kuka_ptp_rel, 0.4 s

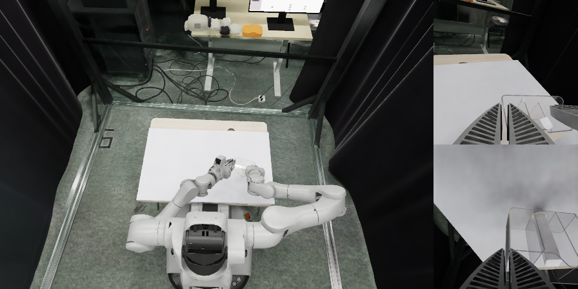R joints 10 -75 -126 -140 -80 -13 67, 486 -249 83, 66 -11 -75, 17 99 0, 6. L joints 70 14 36 -124 -42 52 30, 507 -125 111, 69 -49 -54, -45 -87 21, 9. Camera -199 -25 1470, 51 0 -86, 3 -100 2

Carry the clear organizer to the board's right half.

R: PTP_REL {A1 -1.08, A2 0.85, A3 -0.30, A4 1.26, A5 -0.64, A6 -0.97, A7 -0.58}
R: GRIP(2.1)
L: PTP_REL {A1 0.16, A2 0.47, A3 0.66, A4 1.32, A5 0.85, A6 -1.75, A7 -0.94}
L: GRIP(5.0)
